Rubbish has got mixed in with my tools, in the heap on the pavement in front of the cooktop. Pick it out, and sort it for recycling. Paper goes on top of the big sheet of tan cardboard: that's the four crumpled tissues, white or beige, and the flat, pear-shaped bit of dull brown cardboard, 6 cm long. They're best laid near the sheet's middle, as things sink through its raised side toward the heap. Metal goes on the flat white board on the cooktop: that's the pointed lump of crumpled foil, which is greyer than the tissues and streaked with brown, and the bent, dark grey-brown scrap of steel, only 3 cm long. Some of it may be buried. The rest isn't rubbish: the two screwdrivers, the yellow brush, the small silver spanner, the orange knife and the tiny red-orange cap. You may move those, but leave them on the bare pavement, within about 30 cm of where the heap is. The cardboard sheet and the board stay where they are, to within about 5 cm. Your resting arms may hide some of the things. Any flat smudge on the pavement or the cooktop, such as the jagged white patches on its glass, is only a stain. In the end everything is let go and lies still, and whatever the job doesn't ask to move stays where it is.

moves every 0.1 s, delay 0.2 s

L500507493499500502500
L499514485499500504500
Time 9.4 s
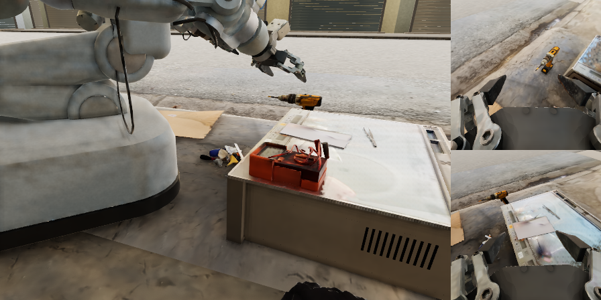C523 R540536447560558555567502426102e409484378 L511533582578557525530501405102e364497583

L499528469496500509500e522516504
L499539458494499514500e534528500
L500545449492500519500
L501547445491500522500
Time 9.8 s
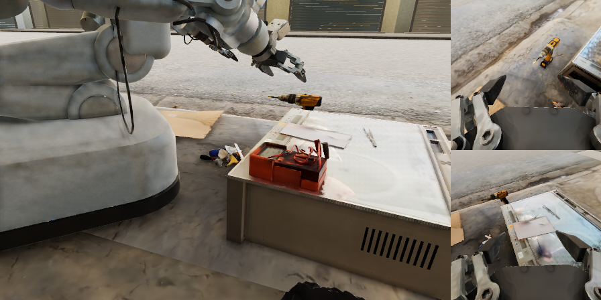C523 R540536447560558555567502426102e409484378 L509541575572565525532501405102e370502583

L503546447491501524500e581522519
L503546447490501526500e581523504
L503547452491500525500
L503550453491499524500
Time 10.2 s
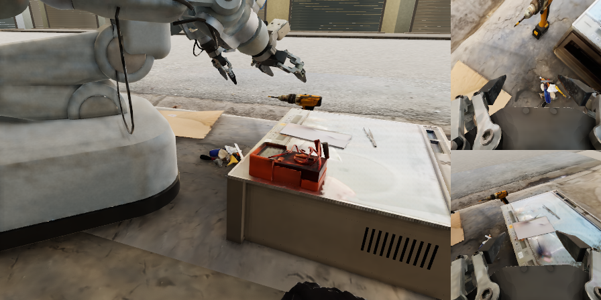C523 R540536447560558555567502426102e409484378 L506562553544588515533499406102e396512586

L501552467495500523500e584476522
L502552469496500520500e561498491
L500549475496499514500
L499544482497499510500
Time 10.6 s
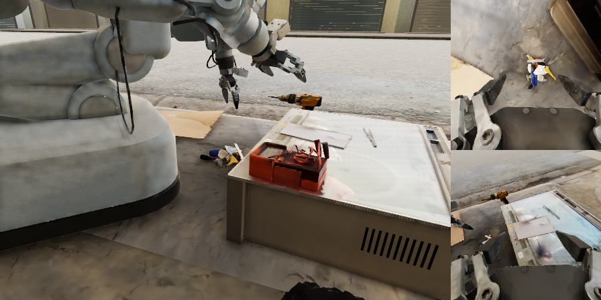C523 R540536447560558555567502426102e409484378 L506581532512599503534498406102e429509592

L497533492499499506500e517497497
L498523496e515491505
L500511504
L499504503
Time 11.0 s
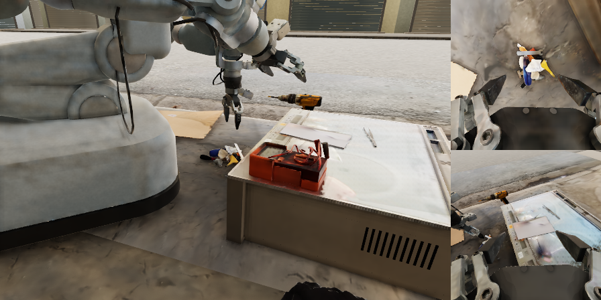C523 R540536447560558555567502426102e409484378 L505596525500600499535499406102e438510586

hold
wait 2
L500504499500515499500
L500508496500530499500
L498510497501537500500e527475512
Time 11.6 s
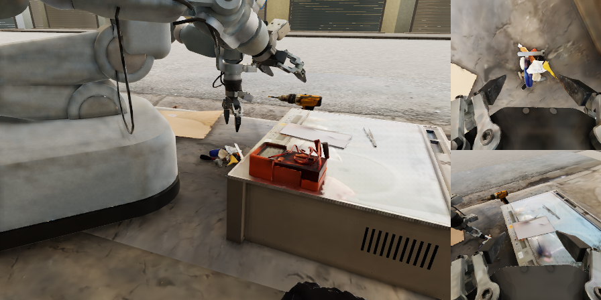C523 R540536447560558555567502426102e409484378 L505598525500600499531499405102e442508587

L499509497501538501500e559441521
L500507501502540500460
L502507510504541499460
L498509510504541500470e569427482
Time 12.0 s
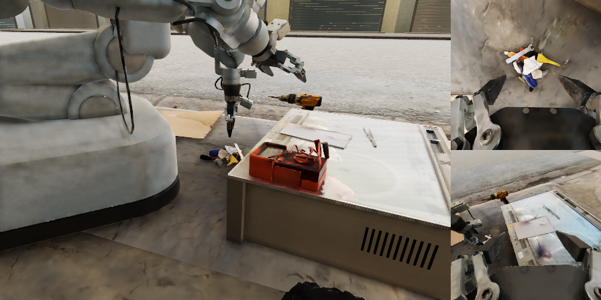C523 R540536447560558555567502426102e409484378 L505602520500600496481497402097e455494591

L499508509504541500489e556442472
L500509508504540500500
L499511504502539500500
L498512500501524500500
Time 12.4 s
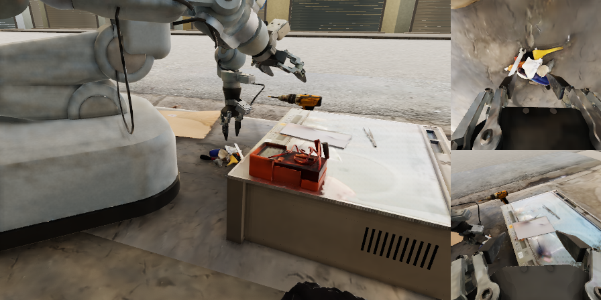C523 R540536447560558555567502426102e409484378 L505605520501600498429499429062e480469584

L499513499501510500500e516494478
L499509498501503500500e511496484
L500503501
L501500503
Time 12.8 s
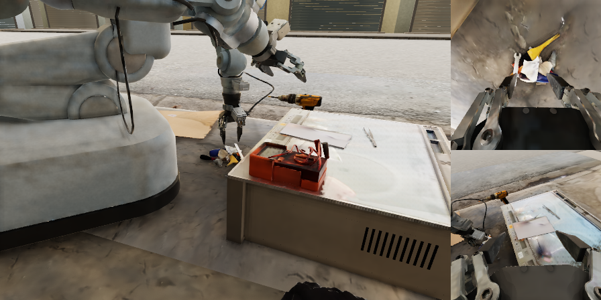C523 R540536447560558555567502426102e409484378 L505609519501600499412500453062e487464576

hold
hold
hold
hold
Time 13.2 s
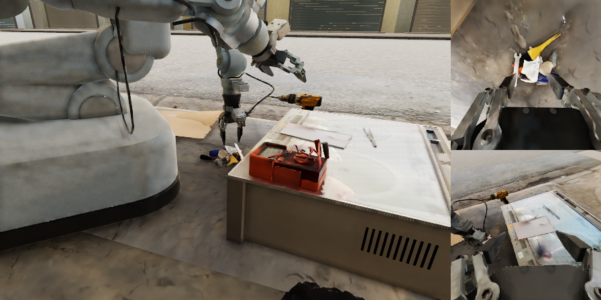C523 R540536447560558555567502426102e409484378 L505610519501600500411501454062e488464574

hold
L501502498500500501492
L503504496500500501492
L504504496500500500494
L503504496
L503505496
L503504496e505500492
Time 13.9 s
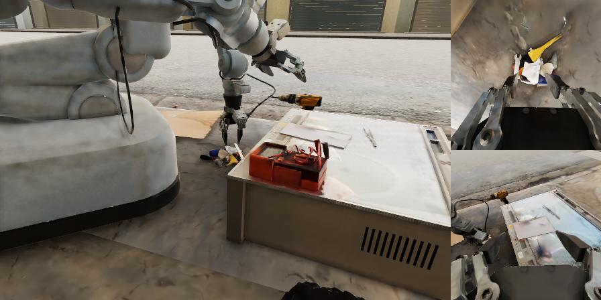C523 R540536447560558555567502426102e409484378 L506611518500600500411500454055e489465573

L502505497e504500492
L502506499
L501507501
L499507499
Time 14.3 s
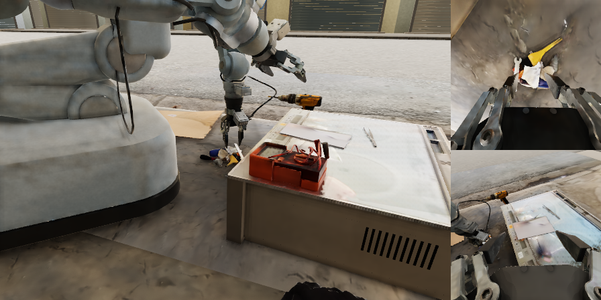C523 R540536447560558555567502426102e409484378 L507613517500600500411500454055e490465570

L500508499
L500507499
L500507499
L500507499
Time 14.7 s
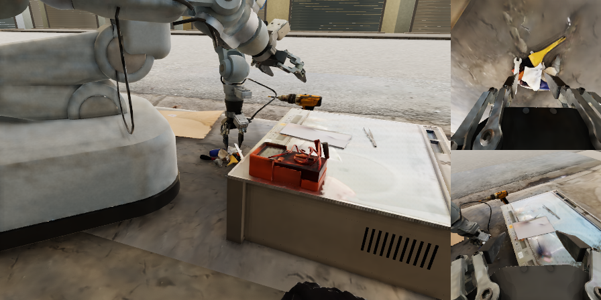C523 R540536447560558555567502426102e409484378 L507615517500600500411500454055e490467569

L500507499
L500506500
L500505499
L500503499
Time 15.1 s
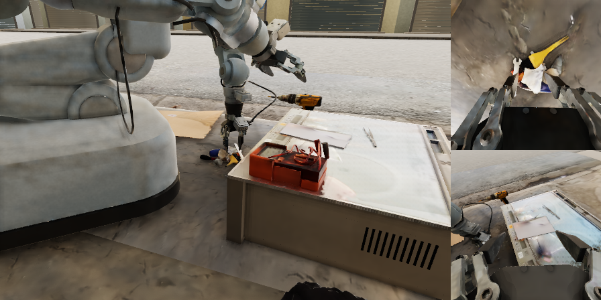C523 R540536447560558555567502426102e409484378 L507617517500600500411500454055e490469568

L500502499
hold
hold
hold
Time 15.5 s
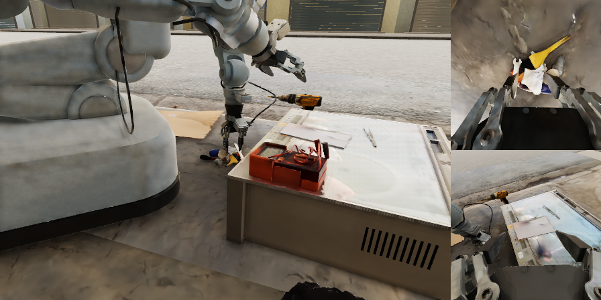C523 R540536447560558555567502426102e409484378 L507618517500600500411500454055e490470568

hold
L500500499500500500494
L500500499500500500494
L500500499500500500488
L500500500500500500488
L500500500500500500488
L500500500500500500488
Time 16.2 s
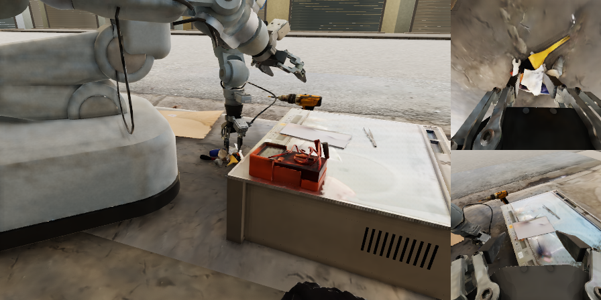C523 R540536447560558555567502426102e409484378 L507619517500600500411500454044e490470568

L500500500500500500488
L500500500500500500488
L500500500500500500494
L500500500500500500494
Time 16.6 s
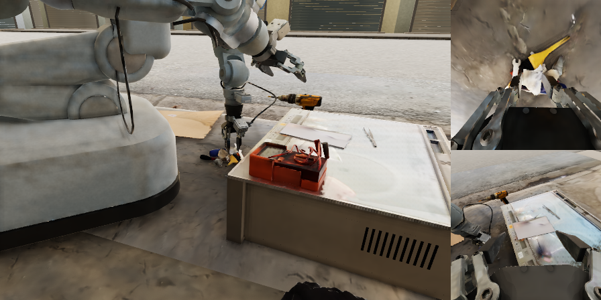C523 R540536447560558555567502426102e409484378 L507619517500600500411500454039e490470568

L500495500500500500494
L500490500500500500504
L501480500
L501473500
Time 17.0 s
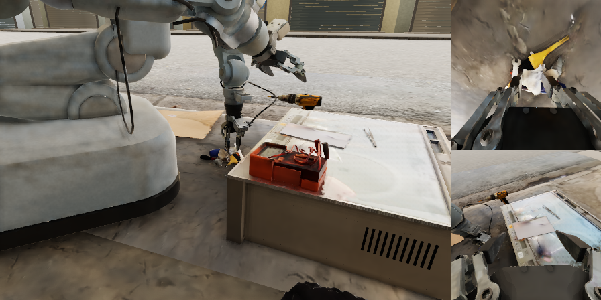C523 R540536447560558555567502426102e409484378 L506618517500600500411500454039e490469568

L501467499
L500464499
L500470499
L500478499
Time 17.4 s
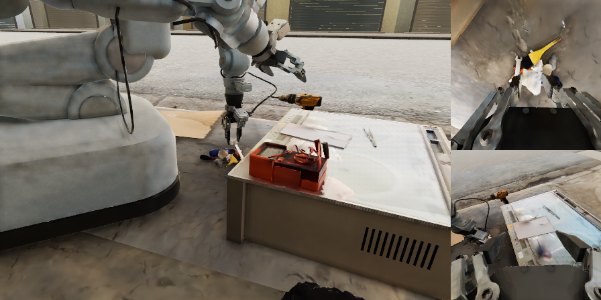C523 R540536447560558555567502426102e409484378 L507607517500600501411500454039e490462572

L499489499
L500496499e502493498
Le502496497
hold
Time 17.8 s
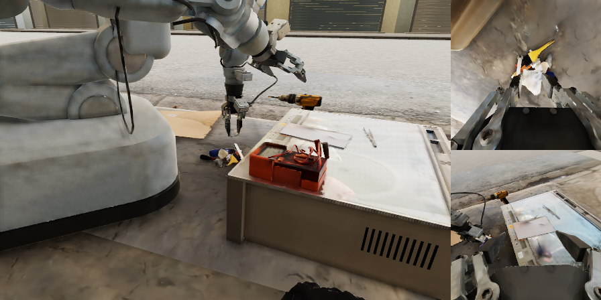C523 R540536447560558555567502426102e409484378 L507600517500600500411500454039e490456574

hold
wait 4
L493500508
L485500515500499500500
L470500530500497500500
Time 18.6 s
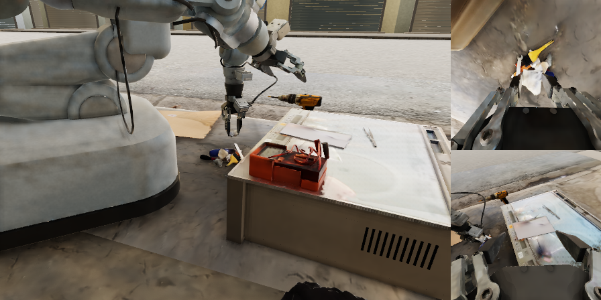C523 R540536447560558555567502426102e409484378 L506600517500600500411500454039e490455574

L458500539500495500500
L448500548500494501500
L445500548500494501500e472485534
L444500550500492501500e471484531
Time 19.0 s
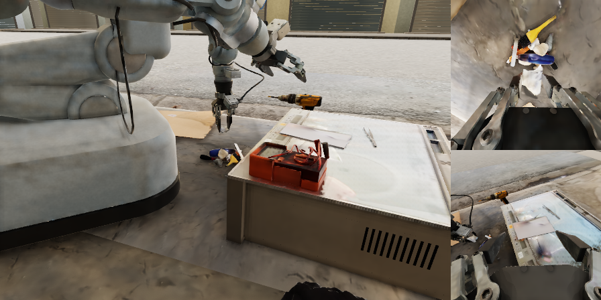C523 R540536447560558555567502426102e409484378 L495600531501600500414501449039e483452585

L443499550500492501500
L443499551500491501500
L444500550500490502500
L445500551500490501500
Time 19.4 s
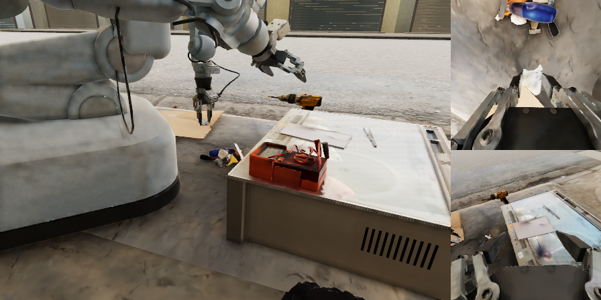C523 R540536447560558555567502426102e409484378 L475600552501600500420501439039e470447599

L446500551500490501500
L444500551500490501500
L446500552501490501500e439488523
L445500553501490501500e433489520
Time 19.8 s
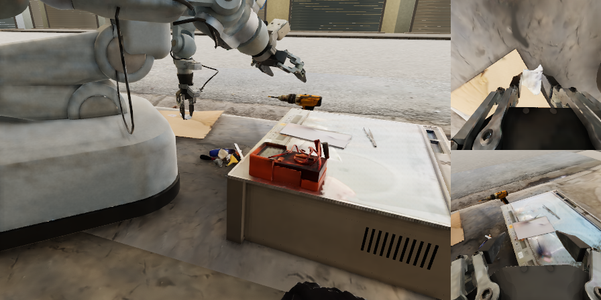C523 R540536447560558555567502426102e409484378 L455600573501600499430500429039e452442611

L446500553501490501500
L447500554501490500500
L447501556501491500500e440490504
L446506556501492501500e440497502
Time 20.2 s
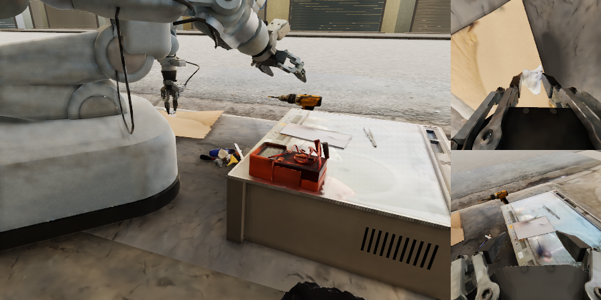C523 R540536447560558555567502426102e409484378 L435600593500600499440499420039e429438619

L449510556501492500500
L454522552502494500500
L455533548502496501500
L469540531e485540499
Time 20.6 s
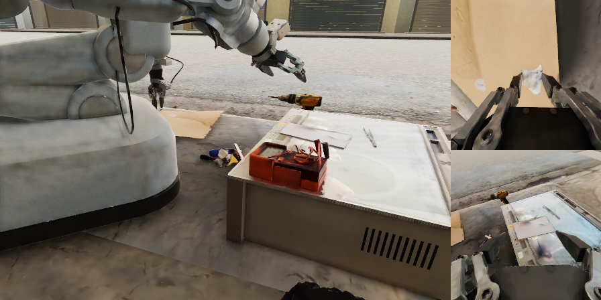C523 R540536447560558555567502426102e409484378 L415603614501600499449499414039e410438620

L481541521e501542499
L493532509
L496523504
L498512502500500500518
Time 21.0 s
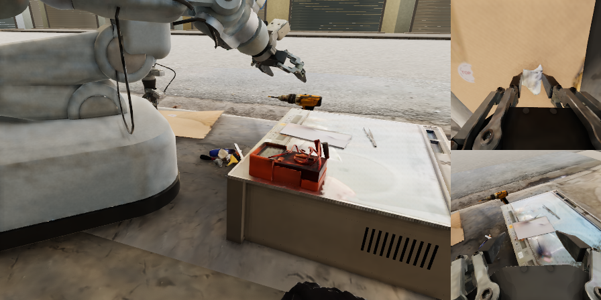C523 R540536447560558555567502426102e409484378 L405618625501600499451500413039e407451620

L499504501500500500518
L499501502500500501514
hold
hold
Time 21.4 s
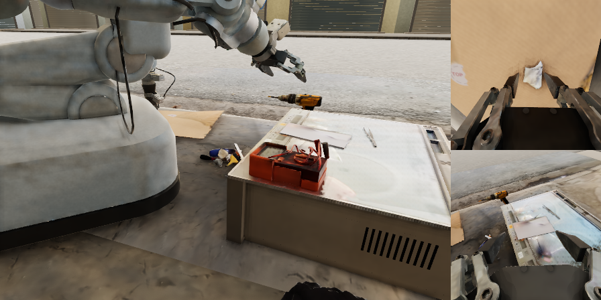C523 R540536447560558555567502426102e409484378 L405622625500600499451500413054e410456620

hold
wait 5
L501489500
L501479499
L510465489500501499500
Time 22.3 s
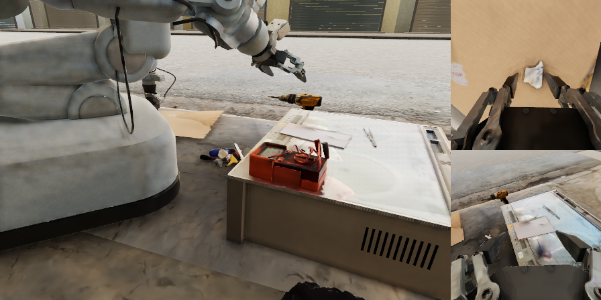C523 R540536447560558555567502426102e409484378 L405622626500600500451499413055e409455620

L519455477500503499500
L539463459499504498500e457471491
L551474447499505498500e476487494
L557484441498506497500
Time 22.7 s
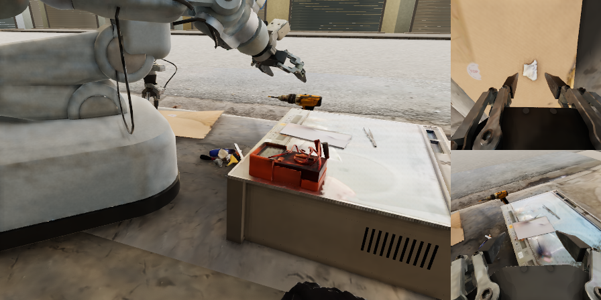C523 R540536447560558555567502426102e409484378 L408608622498600501448500415055e399444619

L557491441498508497500
L552497440498508499506
L550499439498509500506
L550500439499510500500
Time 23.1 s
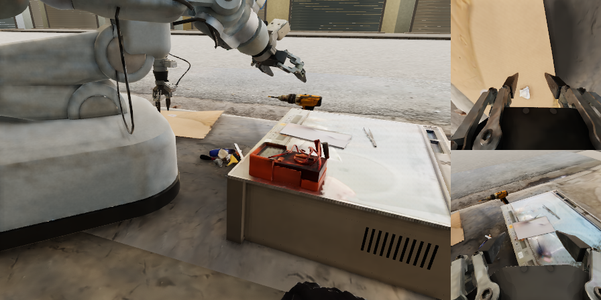C523 R540536447560558555567502426102e409484378 L427602600500600501441501419056e401443619

L549500440499510499500
L548500440498510499500
L548500442499510500500
L550499443499509499500
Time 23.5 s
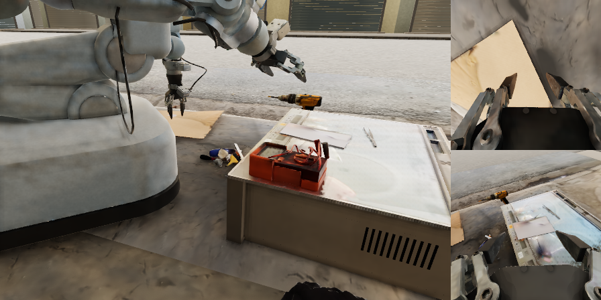C523 R540536447560558555567502426102e409484378 L446602577500600501432500427061e424450619

L551499442499509499500
L550500444499508499500e567516472
L552500445499508499500e568512467
L552500449500508499500
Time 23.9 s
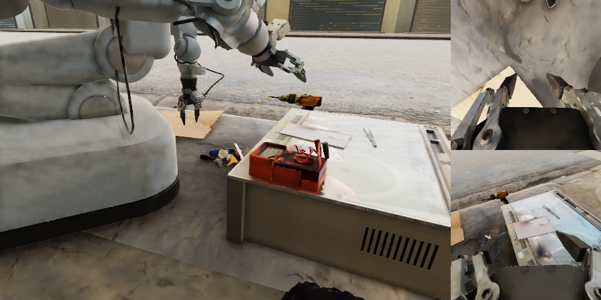C523 R540536447560558555567502426102e409484378 L464602554499600500423499436061e447459612

L553500449501506499500
L550504449500504499500
L550507450500503498500
L540515463e541506454
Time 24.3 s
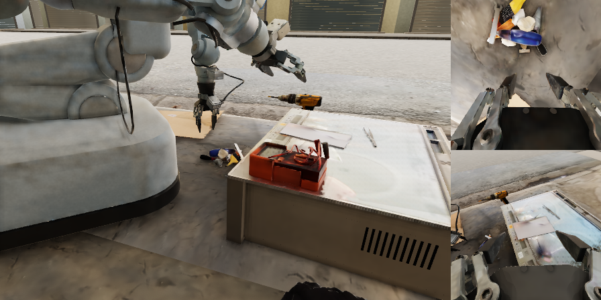C523 R540536447560558555567502426102e409484378 L483602531499600500418499443061e470465596

L532520472e531507459
L516522491
L506520499
L500512503e505502492
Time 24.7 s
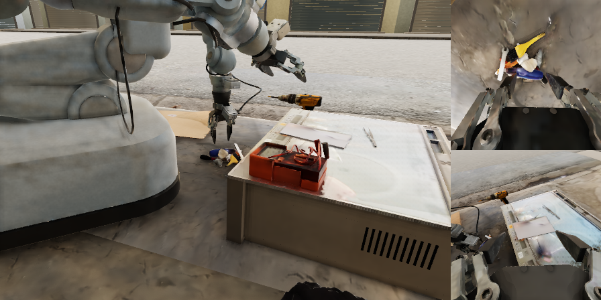C523 R540536447560558555567502426102e409484378 L496608515500600499416500445061e484468579

L501504501e505497494
L501500502
L501500503
L501500502
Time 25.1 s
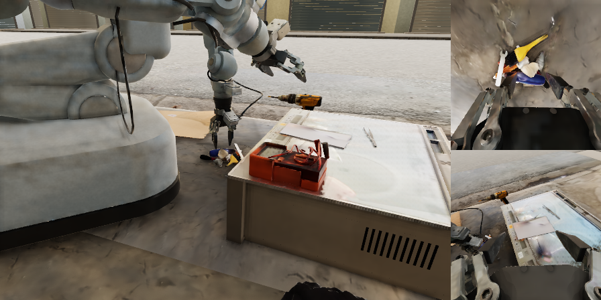C523 R540536447560558555567502426102e409484378 L497612515500600500416500445061e486470576

hold
hold
hold
hold
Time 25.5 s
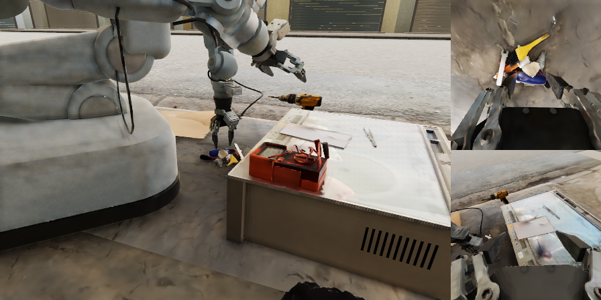C523 R540536447560558555567502426102e409484378 L497612515500600500417500445061e486470576

L501503499500496500500
L501506498500492500500
L501505497499493500500
L501505498e505499494
L501506499e507497491
L500506501
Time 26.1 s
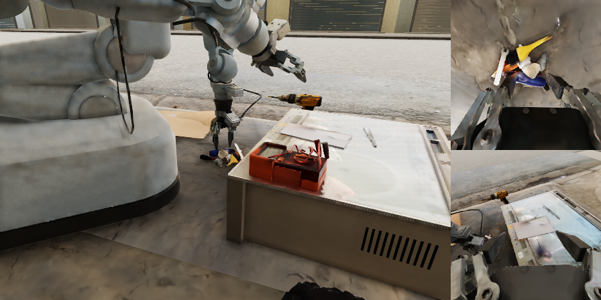C523 R540536447560558555567502426102e409484378 L497614515500600499421500439061e485472576

L500506501
L499507499
L499507499
L499507499
